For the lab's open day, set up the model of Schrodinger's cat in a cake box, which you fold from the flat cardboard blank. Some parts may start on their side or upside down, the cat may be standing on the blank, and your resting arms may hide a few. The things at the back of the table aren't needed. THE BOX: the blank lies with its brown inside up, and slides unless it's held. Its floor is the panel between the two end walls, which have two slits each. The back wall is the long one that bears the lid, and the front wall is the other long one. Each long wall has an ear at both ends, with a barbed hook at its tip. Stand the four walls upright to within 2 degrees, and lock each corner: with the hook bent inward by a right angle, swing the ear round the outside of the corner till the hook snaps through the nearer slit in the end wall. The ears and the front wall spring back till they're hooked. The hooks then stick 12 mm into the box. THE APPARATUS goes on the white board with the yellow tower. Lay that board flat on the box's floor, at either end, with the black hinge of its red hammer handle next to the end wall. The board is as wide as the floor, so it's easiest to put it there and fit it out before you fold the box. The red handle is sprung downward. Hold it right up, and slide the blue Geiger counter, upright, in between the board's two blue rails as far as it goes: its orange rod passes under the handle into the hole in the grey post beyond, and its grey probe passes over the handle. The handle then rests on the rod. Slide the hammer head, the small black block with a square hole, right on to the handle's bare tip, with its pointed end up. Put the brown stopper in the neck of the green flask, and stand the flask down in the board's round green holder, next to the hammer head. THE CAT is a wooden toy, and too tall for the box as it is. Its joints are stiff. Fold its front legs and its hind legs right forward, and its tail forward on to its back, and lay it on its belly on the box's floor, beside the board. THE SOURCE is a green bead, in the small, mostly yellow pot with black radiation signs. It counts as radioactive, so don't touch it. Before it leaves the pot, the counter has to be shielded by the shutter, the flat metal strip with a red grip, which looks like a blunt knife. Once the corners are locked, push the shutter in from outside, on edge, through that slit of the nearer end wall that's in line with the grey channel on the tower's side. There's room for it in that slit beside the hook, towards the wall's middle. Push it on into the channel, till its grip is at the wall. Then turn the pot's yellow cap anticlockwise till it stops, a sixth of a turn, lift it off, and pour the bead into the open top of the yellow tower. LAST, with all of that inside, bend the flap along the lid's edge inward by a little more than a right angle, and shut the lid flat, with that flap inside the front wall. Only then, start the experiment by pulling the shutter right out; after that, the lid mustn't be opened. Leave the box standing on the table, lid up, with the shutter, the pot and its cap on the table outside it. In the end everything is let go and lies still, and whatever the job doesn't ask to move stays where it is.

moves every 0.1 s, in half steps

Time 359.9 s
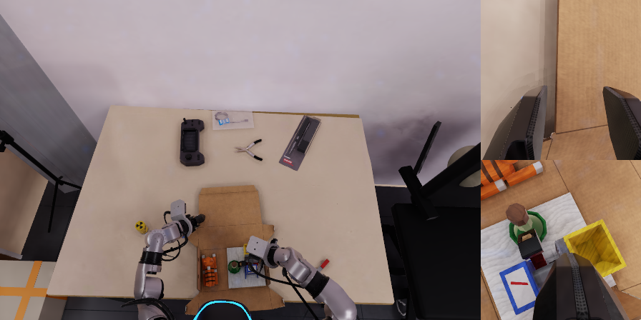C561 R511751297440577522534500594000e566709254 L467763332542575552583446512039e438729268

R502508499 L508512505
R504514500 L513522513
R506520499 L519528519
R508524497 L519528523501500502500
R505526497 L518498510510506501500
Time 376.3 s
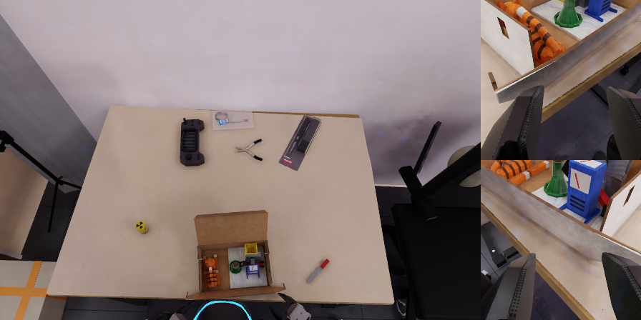C561 R530758264431535564568500573044e574704225 L472758259562536570575497434043e439719188

R518496506492502491500 L483494503496490509500
R518496506492502491500 L485494502495490510500
R518496506492502491500 L485494502495490510500
R513496506495502496500 L489496505498494508500
R506498506 L494496506
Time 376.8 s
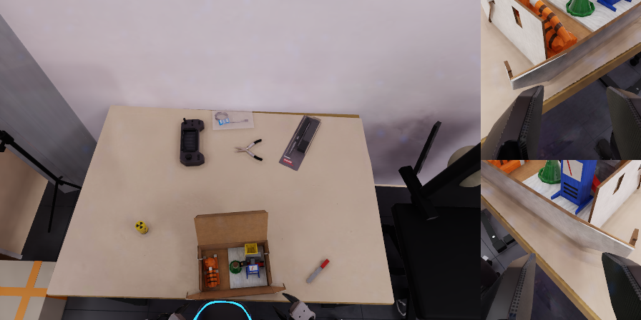C561 R533758263434543561568501573044e573699227 L469758258556543571579499439043e440716186

R503498505 L496496505
R501498506 L499496506
R503498508 L498496504
R503498508 L498496504
R501498506 L498496504
R500498504 L499496503
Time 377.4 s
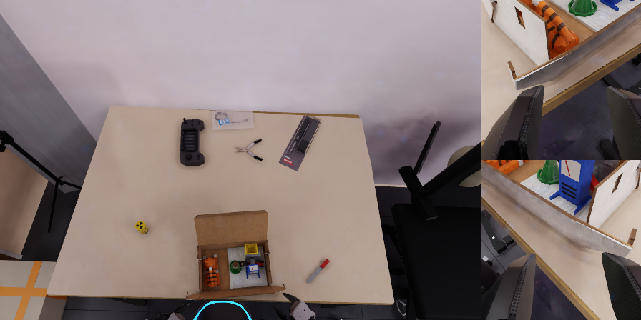C561 R533758264434543562569501573044e573699227 L469758258555543572579500439043e440716186

R500498504
hold
hold
hold
hold
R500500512500500500506 L497500514500500500506
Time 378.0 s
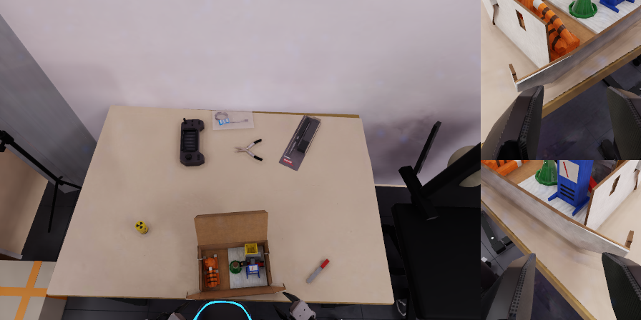C561 R534758264434542562569501573045e573699227 L469758259555542572579501439044e440716186

R499502524500500500506 L493502526500500500506
R497504533 L492502533
R496504535 L494502532
R493502535 L498500534
R492500536 L500502533
